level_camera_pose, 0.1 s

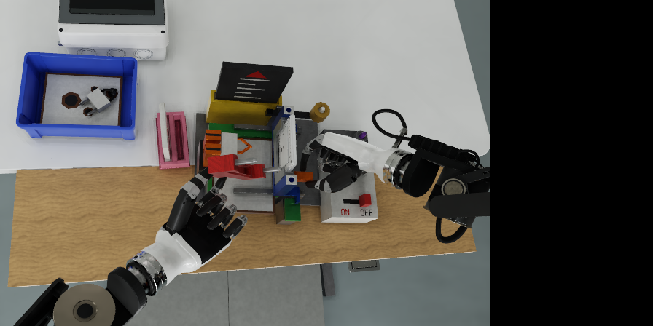R 217 656 187, -84 39 -38, -34 15 93, 16, tips -109 118 151, -123 161 166, -106 114 121, -122 112 104, -143 110 95. L 58 557 162, 19 -30 94, 48 86 18, 39, tips 48 107 187, 51 181 197, 52 125 145, 71 129 131, 93 133 126. Camera 774, 16 94 30, 99 -17 0
R554664297416539462466515593016t500500500i500500500m500500500r500500500l500500500 L514639290519470594548586518039t500500500i500500500m500500500r500500500l500500500

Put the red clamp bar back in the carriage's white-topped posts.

R554664297416539462466515593000 L515638291520469593546586519000
